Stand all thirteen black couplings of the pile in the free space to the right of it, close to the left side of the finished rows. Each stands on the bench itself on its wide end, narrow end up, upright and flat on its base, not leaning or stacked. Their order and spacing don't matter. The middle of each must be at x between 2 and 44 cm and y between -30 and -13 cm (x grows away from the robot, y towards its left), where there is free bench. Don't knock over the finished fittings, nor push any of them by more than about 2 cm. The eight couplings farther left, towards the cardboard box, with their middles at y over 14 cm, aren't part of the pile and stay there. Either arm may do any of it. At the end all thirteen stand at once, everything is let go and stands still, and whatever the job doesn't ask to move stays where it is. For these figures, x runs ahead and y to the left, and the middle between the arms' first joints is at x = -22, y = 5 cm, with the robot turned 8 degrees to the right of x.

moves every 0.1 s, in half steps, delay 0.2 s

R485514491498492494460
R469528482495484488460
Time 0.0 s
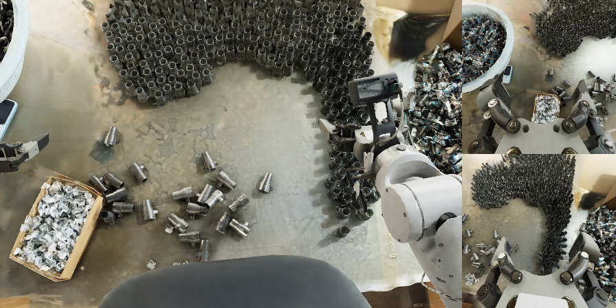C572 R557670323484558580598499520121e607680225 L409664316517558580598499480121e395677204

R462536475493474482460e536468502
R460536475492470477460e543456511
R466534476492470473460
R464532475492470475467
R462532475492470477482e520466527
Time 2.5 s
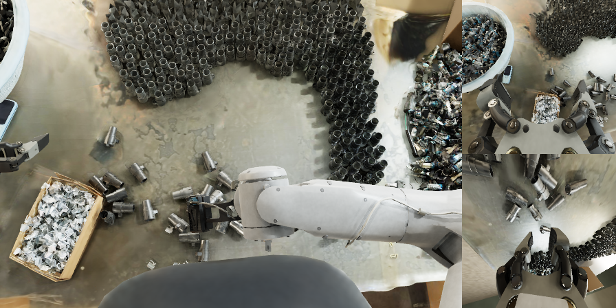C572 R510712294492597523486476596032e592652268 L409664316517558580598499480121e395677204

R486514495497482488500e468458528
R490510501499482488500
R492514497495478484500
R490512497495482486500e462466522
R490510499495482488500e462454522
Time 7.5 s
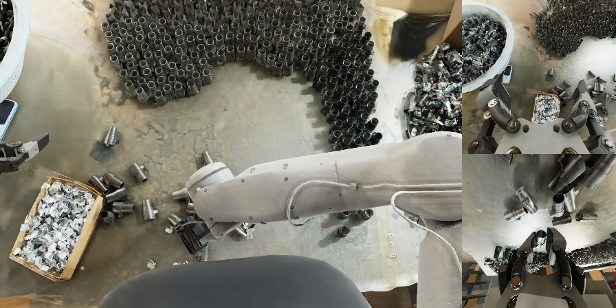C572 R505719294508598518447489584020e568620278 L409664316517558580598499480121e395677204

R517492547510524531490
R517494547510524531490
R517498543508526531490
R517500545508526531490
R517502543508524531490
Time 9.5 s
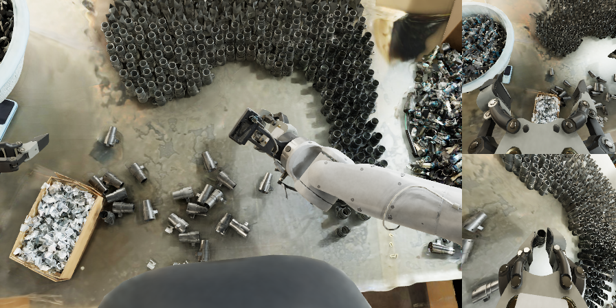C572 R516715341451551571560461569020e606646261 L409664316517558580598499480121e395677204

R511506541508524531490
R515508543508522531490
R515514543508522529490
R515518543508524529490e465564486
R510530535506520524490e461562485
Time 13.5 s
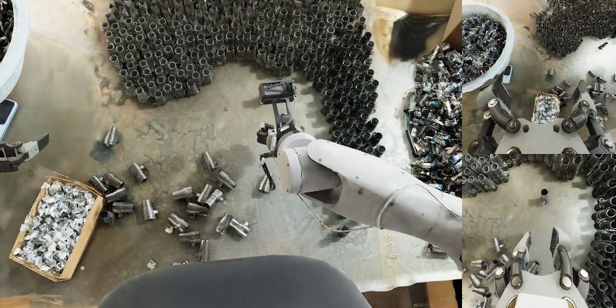C572 R526714334484578561598510514040e604653259 L409664316517558580598499480121e395677204

R496496470466512502500
R502496472468514498500e474370552
R510496471464516494500e469390542
R512492477464514496500e468424530
R503496478466512498500
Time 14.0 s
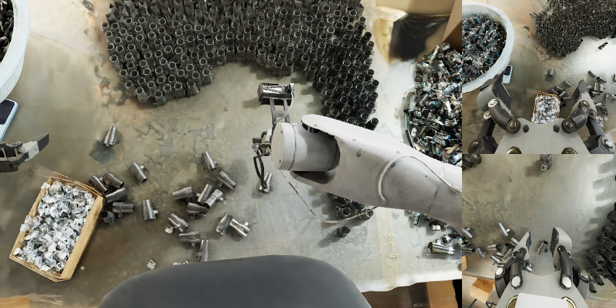C572 R524716323486594532599515500040e600638267 L409664316517558580598499480121e395677204

R500504472466512500500
R500508472466512500500
R500508472464512500500
R499506488480508501500
R497506492482508501500e469476514
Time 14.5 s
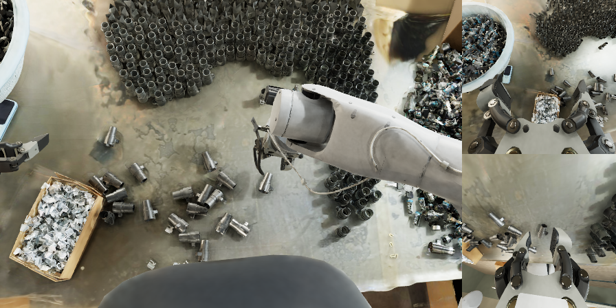C572 R526716315489599501598511484040e593628272 L409664316517558580598499480121e395677204

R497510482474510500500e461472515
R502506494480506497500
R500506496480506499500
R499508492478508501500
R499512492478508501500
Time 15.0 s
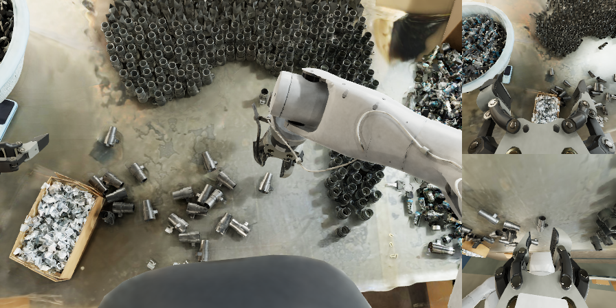C572 R526718311488597481597507475040e586624275 L409664316517558580598499480121e395677204

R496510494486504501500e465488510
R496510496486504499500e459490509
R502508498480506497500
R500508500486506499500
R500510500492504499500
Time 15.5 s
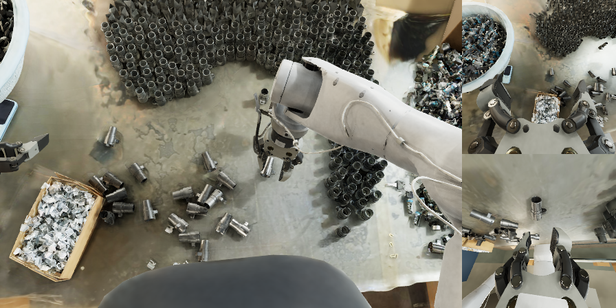C572 R525719309486592465595503468040e578624277 L409664316517558580598499480121e395677204

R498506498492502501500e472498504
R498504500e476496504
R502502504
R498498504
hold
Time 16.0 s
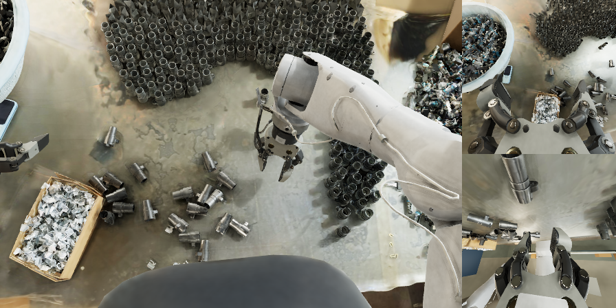C572 R525721308484590458594500465040e572625279 L409664316517558580598499480121e395677204

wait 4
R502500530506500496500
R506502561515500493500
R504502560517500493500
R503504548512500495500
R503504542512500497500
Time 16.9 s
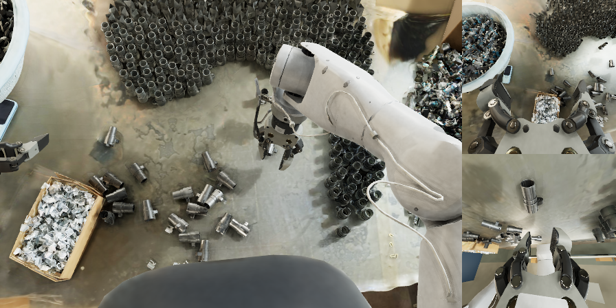C572 R526720316487593464594500465040e569626279 L409664316517558580598499480121e395677204

R504504536510502497500
R502504528508500497500
R501504522506500496500
R501504516
R501504512502500498500
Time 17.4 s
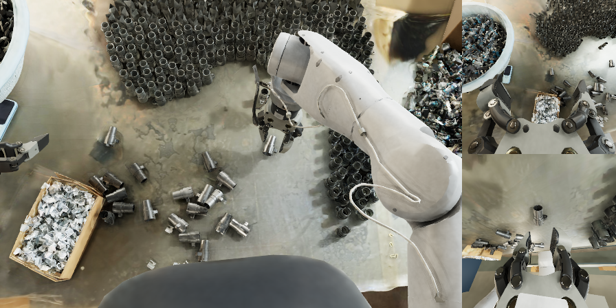C572 R527720326490596474594500465040e564627279 L409664316517558580598499480121e395677204

R501504510504500498500e486494499
R499504510e486492499
R505500514504500496500
R503500514506500496500
R502502506
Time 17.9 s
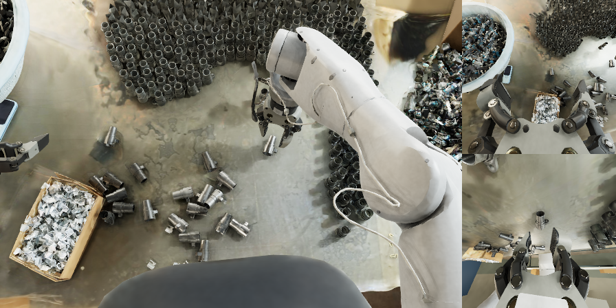C572 R527721330491597476594500465040e561627279 L409664316517558580598499480121e395677204

hold
hold
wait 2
R500520500502502498500
R498538502506502496500
R496548498
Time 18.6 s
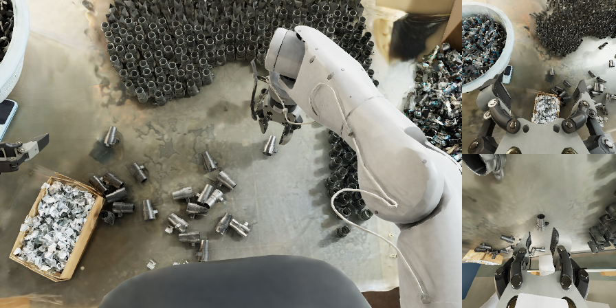C572 R528721331493598479594500465040e560628279 L409664316517558580598499480121e395677204

R496548494
R498538496
R498528496
R498516498
R500512498
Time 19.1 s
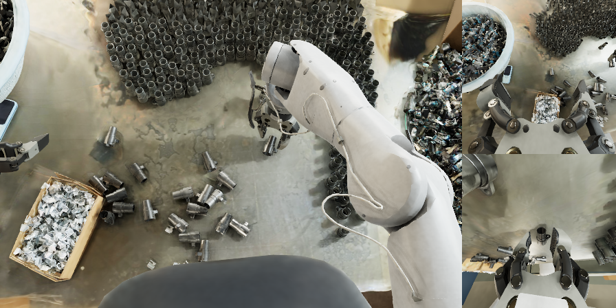C572 R527730332494598482593499464040e558634279 L409664316517558580598499480121e395677204

R500506498500500502461
R500504498500500502461
R500502498500500500474
R500500500500500500482
R500500500500500500482
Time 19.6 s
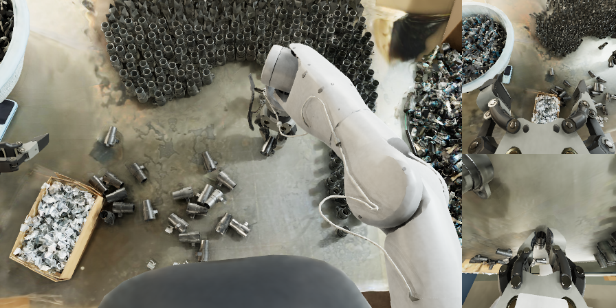C572 R527732331493598482593500464019e558635278 L409664316517558580598499480121e395677204

R500500500500500500482
R500484500
R500468500
R502444502
R502430502
R502452504
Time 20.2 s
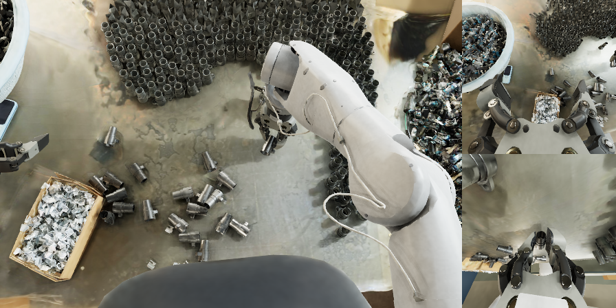C572 R527728331494598481593499464019e559632279 L409664316517558580598499480121e395677204

R500482504
hold
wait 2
R502496502510500497490
R505492508520498493490
R507484513527498490490
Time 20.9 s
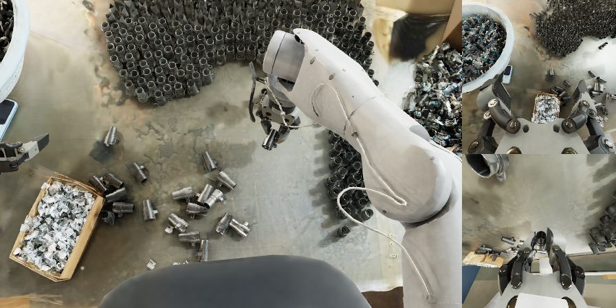C572 R527721332494598483593499464019e562625279 L409664316517558580598499480121e395677204

R511484521533498488490
R511486521535496488490
R512486523535498488490e520468493
R512490525533498488490e510470495
R518490527535496486490
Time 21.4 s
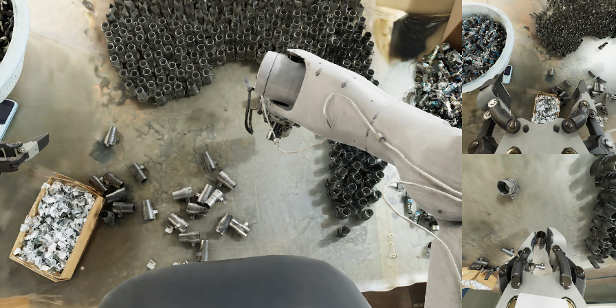C572 R530719337505599512594500465019e571618278 L409664316517558580598499480121e395677204

R514494525535496486490
R514496523533498486490e502494498
R513502521533498488490e492496501
R512500525535496486490
R512500525535498486490
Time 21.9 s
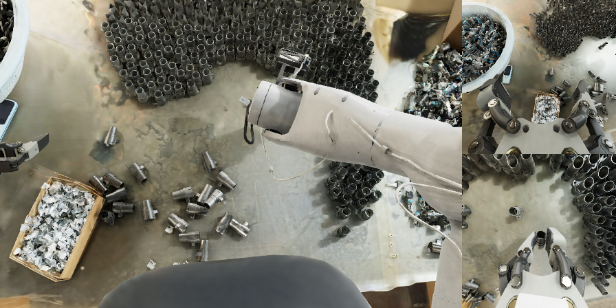C572 R534717345516589543594499466019e573616278 L409664316517558580598499480121e395677204

R511504521533498486490
R511506519533496486490e472514504
R511506521533496486490e464514506
R512502523535496484490
R510502525535498486490
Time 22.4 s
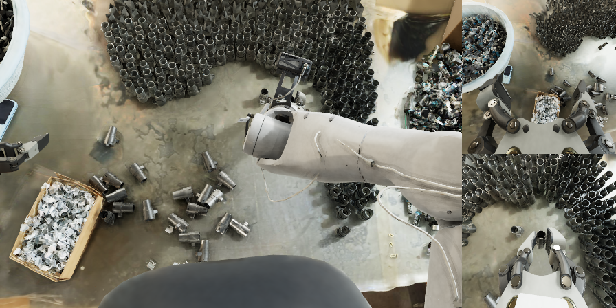C572 R538717353525568569594499467019e570620278 L409664316517558580598499480121e395677204

R512508523533498486490
R512506525533498486490
R512510525533498486490
R512516525535498486490
R509528519529498488490
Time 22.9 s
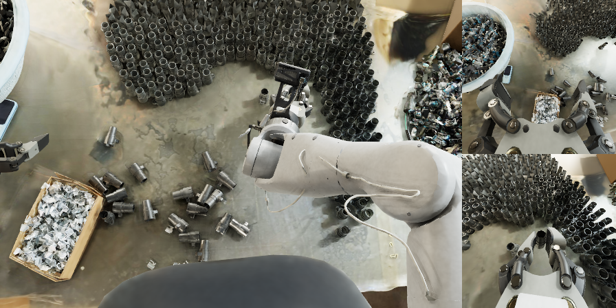C572 R542716360531538587595497468019e565630279 L409664316517558580598499480121e395677204

R507540513523498490490
R503534508512498495490
R502530502
R498516502
R498510500
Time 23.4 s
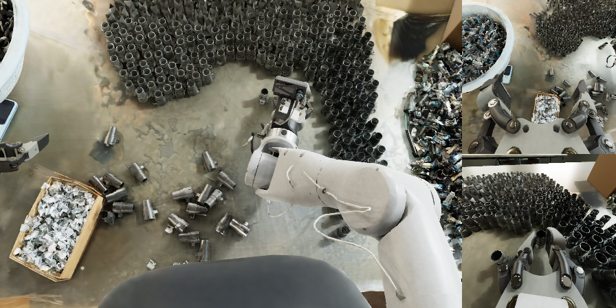C572 R544722364532518593595496469019e559646276 L409664316517558580598499480121e395677204

R496504500500500500514
R498502500500500500513
R494486494500500500511
R493472485
R493444482
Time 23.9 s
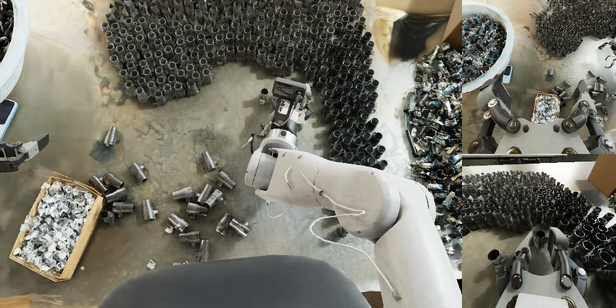C572 R544724364532517593595495469030e558647276 L409664316517558580598499480121e395677204

R495426480
R497448490
R498478500
hold
hold
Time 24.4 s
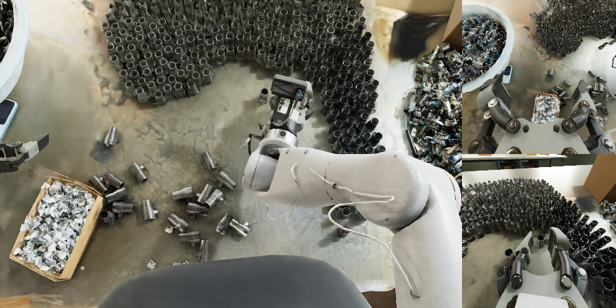C572 R543713360532517593595496469031e562637278 L409664316517558580598499480121e395677204

hold
R486498475490500501510
R471500448480498505510
R474496464486498505506
R476494464486498505500
R471498448480498505500
R462498439476498506500e486446501
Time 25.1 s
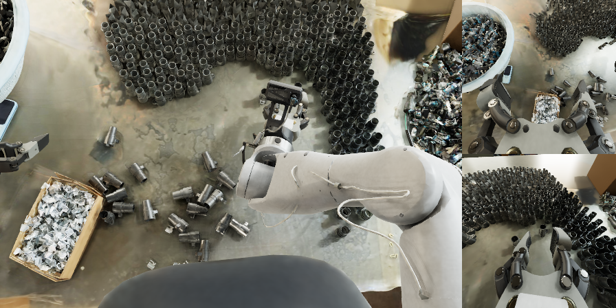C572 R538713353531528591595494470040e564632279 L409664316517558580598499480121e395677204

R462496441476498506500e478442501
R454492443478494507500
R456496441478496507500
R460498439476496506500e478452495
R460498437476496506500e472448492
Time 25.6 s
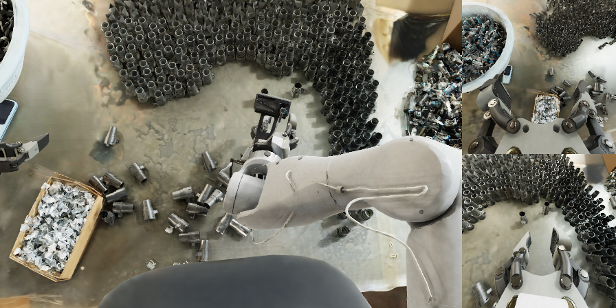C572 R530713338528549583596493472040e562621279 L409664316517558580598499480121e395677204

R458492443478496505500
R458496441476496504500
R458498439476496506500
R458498439478498507500e479464491
R460500439476498506500e475462488
